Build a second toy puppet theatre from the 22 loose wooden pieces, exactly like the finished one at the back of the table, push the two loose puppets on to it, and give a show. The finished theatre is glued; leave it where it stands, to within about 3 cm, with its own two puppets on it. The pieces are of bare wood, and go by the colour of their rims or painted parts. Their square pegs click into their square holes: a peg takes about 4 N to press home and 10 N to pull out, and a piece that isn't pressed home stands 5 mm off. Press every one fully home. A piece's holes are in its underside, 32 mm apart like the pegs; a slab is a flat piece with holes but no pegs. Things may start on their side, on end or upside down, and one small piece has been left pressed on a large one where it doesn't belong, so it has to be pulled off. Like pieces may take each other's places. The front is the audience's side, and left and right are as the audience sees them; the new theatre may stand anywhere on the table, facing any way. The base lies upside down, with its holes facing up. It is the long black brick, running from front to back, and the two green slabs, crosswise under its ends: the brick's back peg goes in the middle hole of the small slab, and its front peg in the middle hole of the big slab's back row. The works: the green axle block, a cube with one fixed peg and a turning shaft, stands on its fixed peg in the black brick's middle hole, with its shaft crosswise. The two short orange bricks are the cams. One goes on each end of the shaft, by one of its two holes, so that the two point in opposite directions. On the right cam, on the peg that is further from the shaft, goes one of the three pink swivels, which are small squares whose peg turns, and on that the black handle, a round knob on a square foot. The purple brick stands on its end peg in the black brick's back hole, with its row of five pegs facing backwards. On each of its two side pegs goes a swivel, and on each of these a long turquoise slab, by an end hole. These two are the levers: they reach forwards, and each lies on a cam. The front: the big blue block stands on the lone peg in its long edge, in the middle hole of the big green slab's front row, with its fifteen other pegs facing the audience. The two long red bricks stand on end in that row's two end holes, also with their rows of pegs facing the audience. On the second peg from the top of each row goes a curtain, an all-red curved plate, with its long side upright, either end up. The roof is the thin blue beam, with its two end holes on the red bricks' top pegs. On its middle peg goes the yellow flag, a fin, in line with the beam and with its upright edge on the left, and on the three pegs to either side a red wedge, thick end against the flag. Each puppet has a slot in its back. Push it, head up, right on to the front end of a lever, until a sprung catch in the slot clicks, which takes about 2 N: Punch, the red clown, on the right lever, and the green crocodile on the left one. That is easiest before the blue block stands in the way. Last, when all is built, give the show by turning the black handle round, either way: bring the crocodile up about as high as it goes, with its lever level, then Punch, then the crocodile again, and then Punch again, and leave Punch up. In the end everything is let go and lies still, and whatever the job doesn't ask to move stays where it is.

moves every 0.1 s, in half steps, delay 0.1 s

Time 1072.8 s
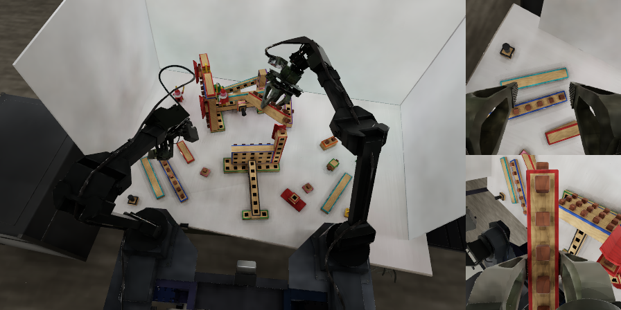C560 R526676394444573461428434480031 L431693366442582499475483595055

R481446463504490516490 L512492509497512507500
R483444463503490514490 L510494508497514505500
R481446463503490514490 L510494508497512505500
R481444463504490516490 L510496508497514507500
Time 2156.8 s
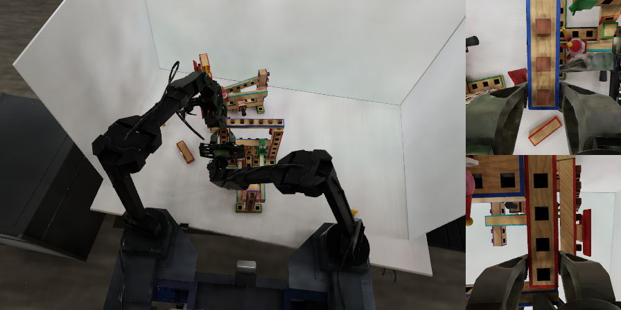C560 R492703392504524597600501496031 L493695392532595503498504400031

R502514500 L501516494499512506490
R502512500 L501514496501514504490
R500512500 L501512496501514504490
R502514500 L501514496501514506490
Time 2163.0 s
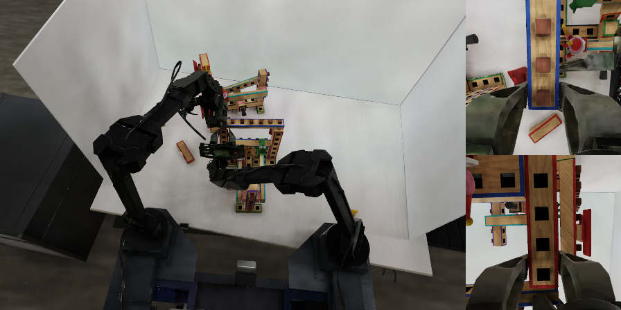C560 R492703392504524597600501496031 L493695392530595503498504400031

R502512500 L505476503
R500512500 L505476503
R502512501 L504474501
R502516500 L502480500
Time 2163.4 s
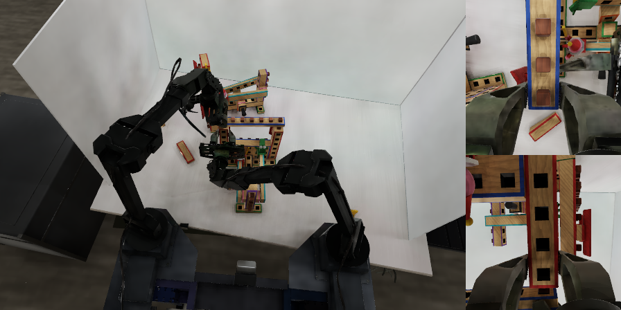C560 R492703392504524597600501496031 L493693392529596503499503400031

R502512500 L500486502
R502512500 L500488502497500497490
R500510498 L499490502491500496490
R498512499 L495496505486500495490
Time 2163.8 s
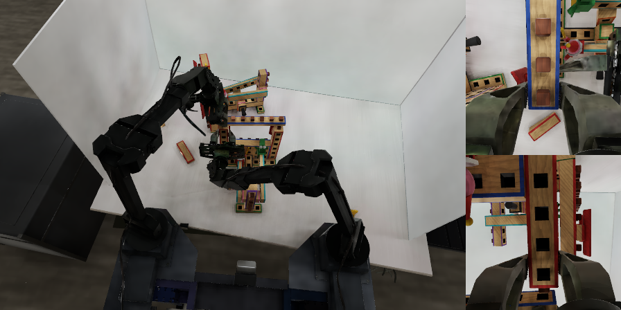C560 R492703392504524597600501496031 L493691392530595501499502400031

R502514500 L495498505482500492490
R500514498 L493496504477500491490
R502514500 L494494501477502491490
R502514500 L494494501477502491490
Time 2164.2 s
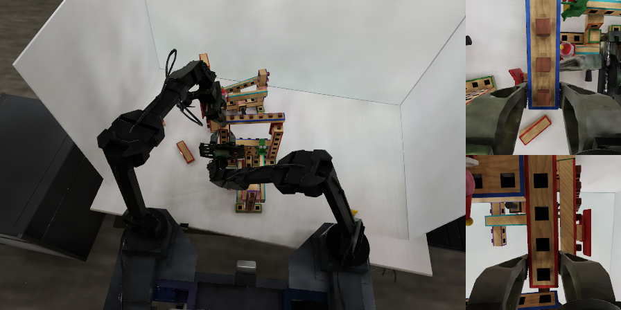C560 R492703392504524597600501496031 L492691392535593490500489401031

R502512500 L498494500484502493490
R500516498 L499496502493502496490
R502512500 L499496502
R502512500
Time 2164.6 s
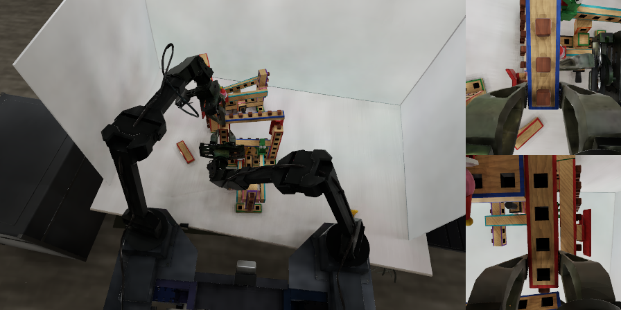C560 R492703392504524597600501496031 L492690392538591481499480402031

R502514500
R502510500 L499498504
R502512500
R500512498
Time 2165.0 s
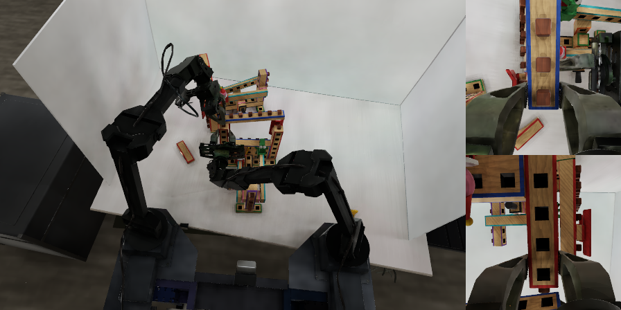C560 R492703392504524597600501496031 L492690392538591481499480402031

R502514500
R500512498
R502514500
R502514500
R500512498
R500514498 L501500498504500501490
R502514500 L501502494509500502490
R502514500 L502500491511502502490
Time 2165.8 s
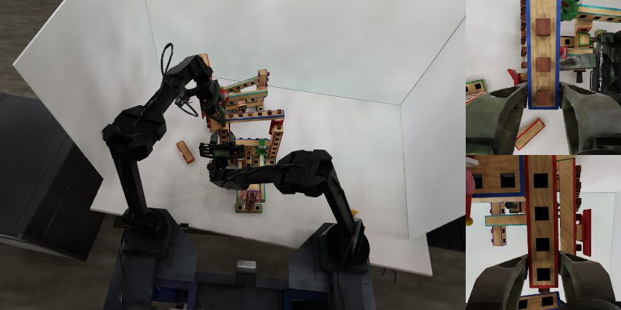C560 R492703392504524597600501496031 L492690393538591483499482402031

R502512500 L501500487509504502490
R502514500 L503504487504504501490
R502512500 L504506489
R500512498 L504508489
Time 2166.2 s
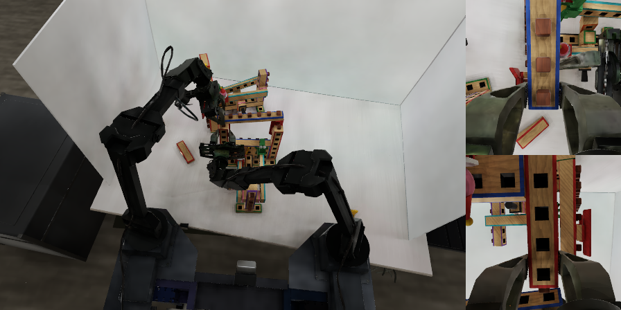C560 R492703392504524597600501496031 L491691393537592486498485401031

R502512500 L506508488
R500514498 L506508488
R502512500 L506508488
R500510500 L505510486
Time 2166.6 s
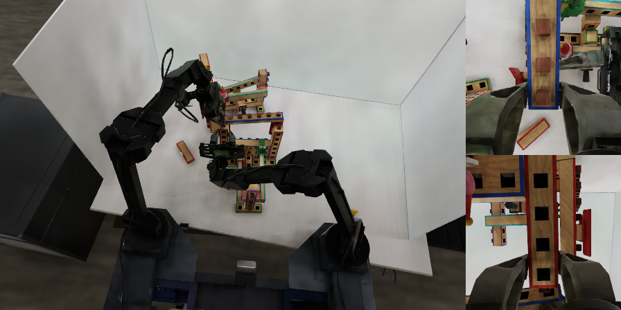C560 R492703392504524597600501496031 L491692393537592487498486401031

R500512498 L503510487
R502512500 L506512488
R500512498 L505512486
R502514500 L504512489
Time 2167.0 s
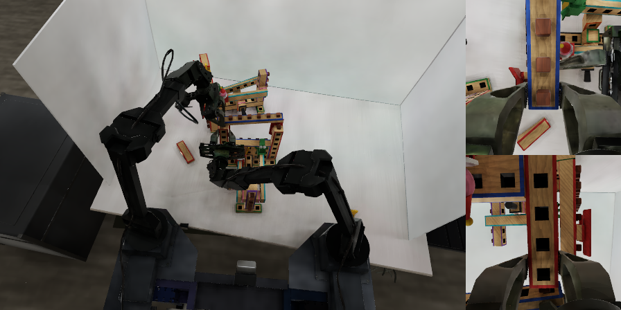C560 R492703392504524597600501496031 L491693393537592487498487401031

R502514500 L504514489
R500514498 L500500500500500500490
R502512500 L500500500
R502514500
R500512498
R500512500 L500508498496500501490
R500514498 L498514499494500501490
R502512500 L504512489494500501490
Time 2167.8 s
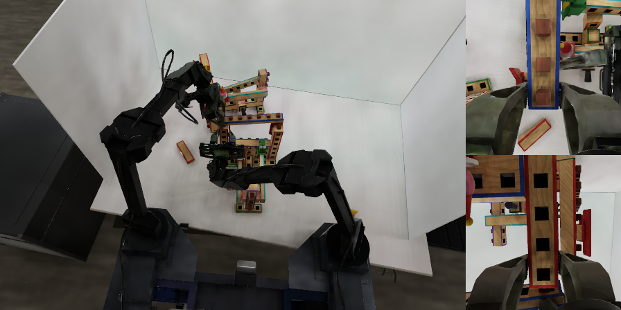C560 R492703392504524597600501496031 L491693393538592487498486401031

R502514500 L514508480
R501514498 L517510476
R502514500 L522504472
R502512500 L523508468494502501490
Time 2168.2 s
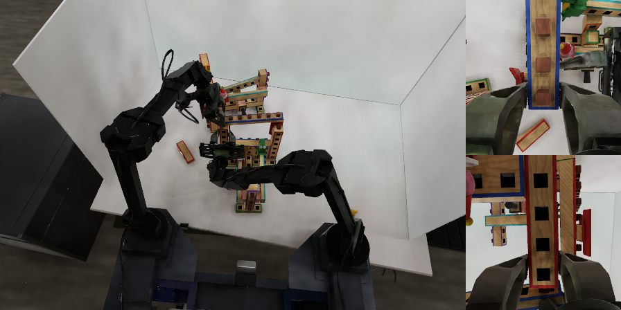C560 R492703392504524597600501496031 L491693393538592487499486401031

R500514498 L529504465494504501490
R502514500 L529506465494504501490
R502512500 L526506463494504499490
R502512500 L526504463496506501490
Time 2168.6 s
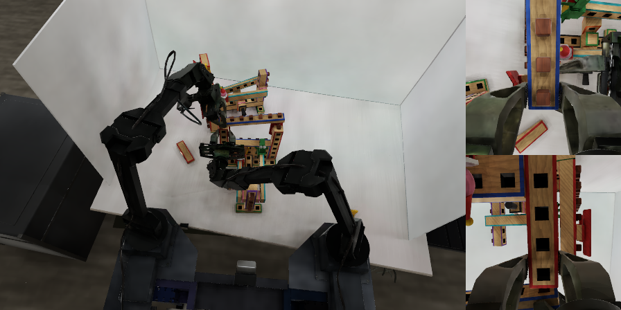C560 R492703392504524597600501496031 L493694392537592487501486401031

R502514500 L526502469497506503490
R500512498 L526504471496506507490
R501514498 L524506470494508510490
R502512500 L524508470493508512490
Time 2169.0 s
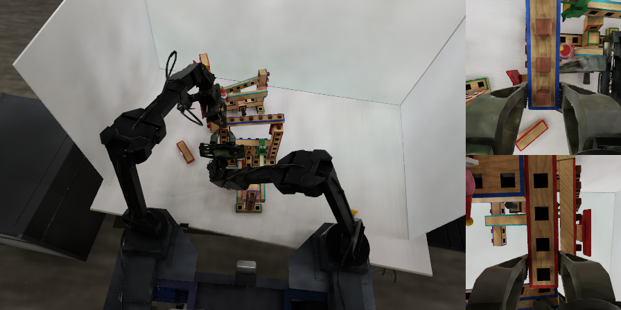C560 R492703392504524597600501496031 L493694392535593488501487401031

R502512500 L522510470493508512490
R500512498 L522508472493506512490
R502514500 L520508471493506512490
R502514500 L520508473494506512490
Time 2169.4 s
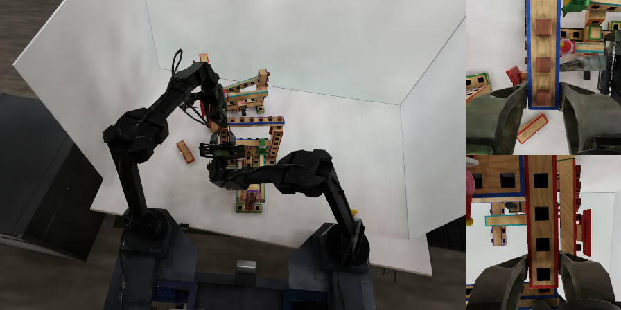C560 R492703392504524597600501496031 L493694392529595488501487401031

R500512500 L520508473494506512490
R502514500 L520508471494508508490
R501514498 L520508473493510504490
R502512500 L516508474492510502490
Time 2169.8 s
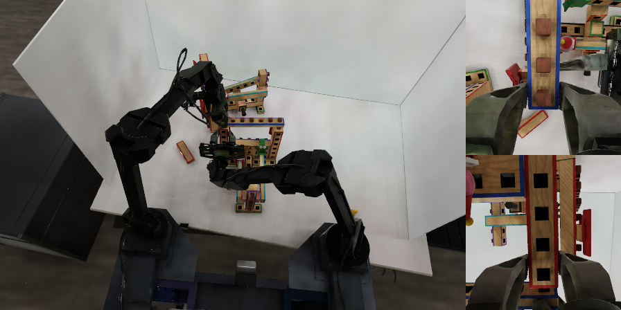C560 R492703392504524597600501496031 L493694392524596488501487401031

R502512501 L516508474494512501490
R502514500 L519508475494512501490
R502514500 L517506476494512501490
R500512500 L514506474494512501490
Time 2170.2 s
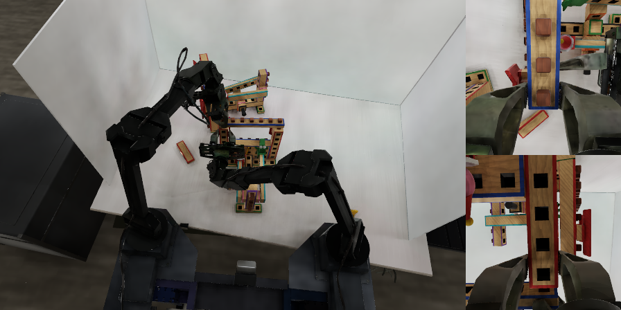C560 R492703392504524597600501496031 L493694392524596487499487401031

R502512500 L514506474494512501490
R500512500 L513506474500510500490
R502512500 L514504472506508501490
R502512500 L516504472510506500490
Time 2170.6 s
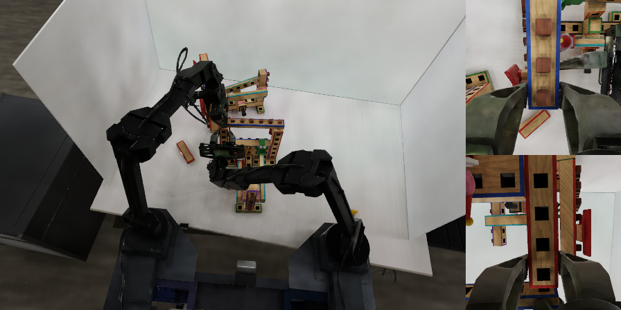C560 R492703392504524597600501496031 L493694392524596488497488401031

R502512500 L512506473511506502490
R500512500 L513508474511506502490
R502512500 L511506475511504502490
R502514500 L510506479509502502490
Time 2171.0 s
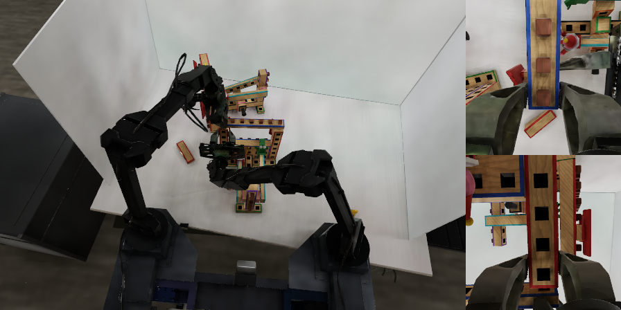C560 R492703392504524597600501496031 L493694392525597496497497400031

R500512500 L506508482508500500490
R502512500 L504512483506500501490
R502512501 L503512485506498501490
R500514500 L502518483501500504490
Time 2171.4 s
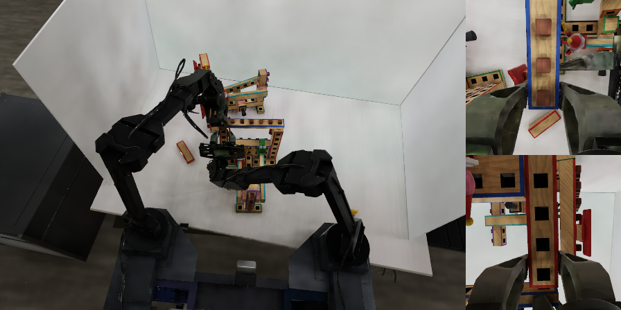C560 R492703392504524597600501496031 L493695392525597503498503400031

R501512498 L500524482
R502512500 L499530480493502506490
R502514500 L499538480491502506490
R502514500 L499536478491504506490
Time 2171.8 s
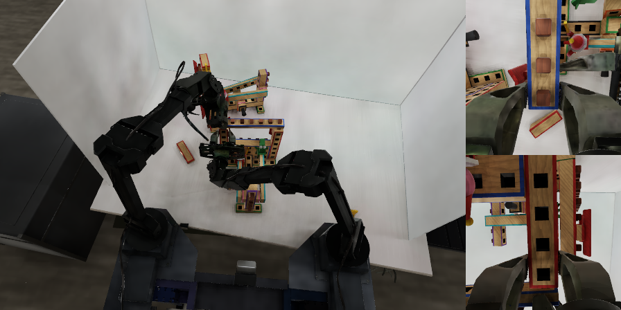C560 R492703392504524597600501496031 L493695392525597505499505400031

R502512500 L497538478491502506490
R502514500 L496544476490504509490
R502512500 L496542476490504509490
R502512500 L495542477489502507490
R502514500 L496542476489502507490
R501514498 L498542476489504507490
R500512498 L499530480493504506490
R502514500 L503514485496502501490
R500514498 L504508491500502500490
R500512498 L507498494501502498490
R502512500 L506502492
R500512498 L504502493
R500514498 L504504493
R500514500 L506502492
R500512498 L506504492
R500512500 L506504492
R500512498 L506502492
R500514500 L506502492
R502512500 L506506492
R500514498 L506502492
R501514498 L505502495
R502512500 L506504492
R502514500 L505502495
R502514500 L506504492
R502514500 L506504492
R502512500 L506502492
R504516499 L506502492
R500510500 L506502492
R502514500 L506504492
R502514500 L504504493
R500510498 L504504493
R502514500 L504502493
R502514500 L506502492
R502514500 L506502492
R500510500 L506502492
R502512500 L505506495499502502490
R502512500 L505508495497502505490
R502512500 L504512493497502507490
R502512500 L504518491496502509490
R502512500 L504518489497504507490
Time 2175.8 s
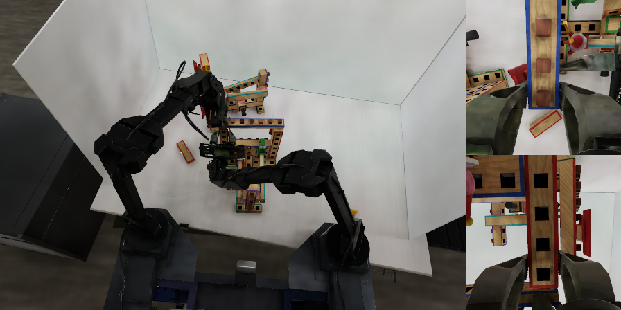C560 R492703392504524597600501496031 L493695392524597505499505400031

R502514500 L504516491497506505490
R500512500 L504516491497506505490
R500512500 L506516490497506505490
R502514500 L506516492499508504490
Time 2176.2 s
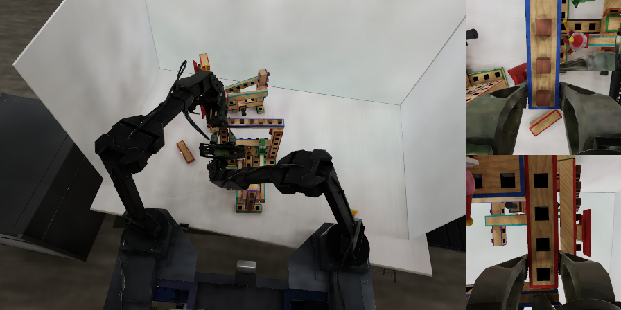C560 R492703392504524597600501496031 L493695392524597504499505400031

R502512500 L504516489497508505490
R500512500 L504516489497508505490
R502512500 L506516490497510505490
R500514498 L506516490499510504490
R502514500 L506516490499510504490
